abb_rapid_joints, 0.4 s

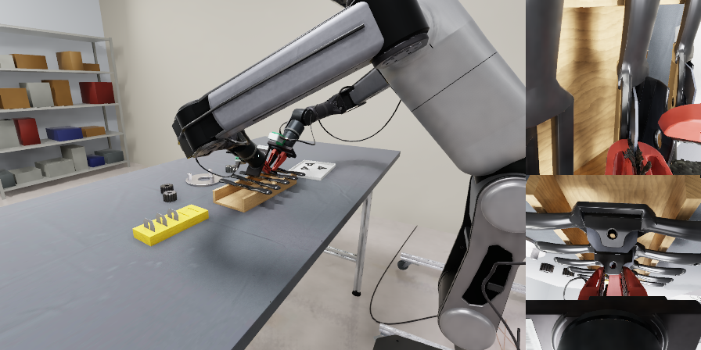R joints 13 131 -58 -28 -35 -9, 384 -104 75, 20 71 -68, -98 16 -12, 22. L joints -12 160 -83 8 34 -62, 383 -77 66, -5 -79 -62, -6 -61 79, 1. Camera -85 760 353, 48 -82 -30, -86 -51 0
T_ROB_R: MoveAbsJ [13.0,130.8,-58.2,-27.7,-34.9,-9.4], vmax, fine, tool0;
T_ROB_R: g_MoveTo 21.6;
T_ROB_L: MoveAbsJ [-12.4,160.0,-83.3,7.8,33.9,-62.2], vmax, fine, tool0;
T_ROB_L: g_MoveTo 1.3;

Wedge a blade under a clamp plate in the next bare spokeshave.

T_ROB_R: MoveAbsJ [15.9,134.6,-62.3,-16.5,-42.6,-15.5], vmax, fine, tool0;
T_ROB_R: g_MoveTo 5.8;
T_ROB_L: g_MoveTo 0.0;
